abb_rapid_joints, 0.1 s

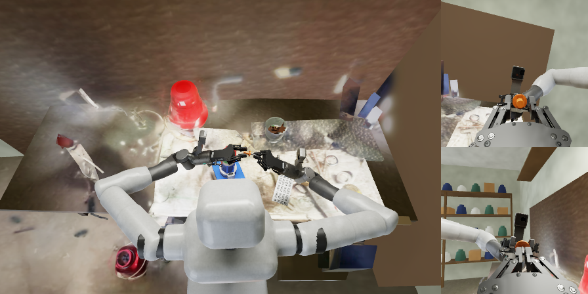R joints 49 75 -82 -109 96 -46 59, 330 -121 317, 16 85 50, 98 -18 0, 5. L joints -72 46 96 -103 -95 -24 -45, 339 -74 327, -8 -94 34, -97 15 17, 27. Camera -124 25 1135, 52 -1 -86, -3 -100 -1
T_ROB_R: MoveAbsJ [48.9,74.7,-82.4,-108.5,96.5,-46.1,58.6], vmax, fine, tool0;
T_ROB_R: g_MoveTo 5.2;
T_ROB_L: MoveAbsJ [-71.9,45.7,95.6,-103.5,-95.3,-24.2,-44.9], vmax, fine, tool0;
T_ROB_L: g_MoveTo 26.8;

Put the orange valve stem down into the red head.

T_ROB_R: g_MoveTo 0.0;
T_ROB_L: MoveAbsJ [-71.7,44.9,95.8,-103.5,-94.8,-24.5,-43.9], vmax, fine, tool0;
T_ROB_L: g_MoveTo 22.3;
